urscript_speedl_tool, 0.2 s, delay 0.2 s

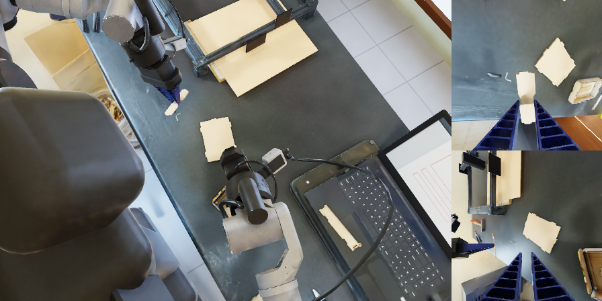R 15 896 267, -11 67 74, 42 70 -57, 16. L -137 941 428, 32 90 -29, 78 -43 -45, 23. Camera 1043, 0 96 29, 100 0 0

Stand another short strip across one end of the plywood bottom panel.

speedl(in_tool([-0.014, -0.032, 0.030, 0.00, 0.00, 0.00]), a=5) # right
rq_move(216) # right
speedl(in_tool([0.016, 0.131, 0.042, -0.28, -0.16, 0.33]), a=5) # left
rq_move(211) # left
